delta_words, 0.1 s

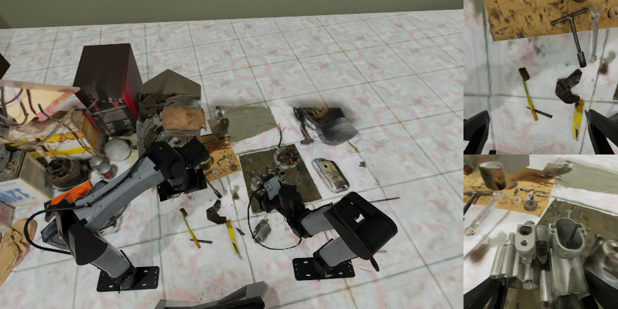R 97 882 444, -52 42 74, 80 -6 60, 68. L -168 737 367, -4 98 17, 95 -2 30, 98. Camera 929, -2 82 57, 100 2 0

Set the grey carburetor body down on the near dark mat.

R right 3 down 10 near 7 tipnear 1 ccw 1 tipright 1 open 23 L left 6 up 1 away 4 tipaway 1 tipleft 1 open 1
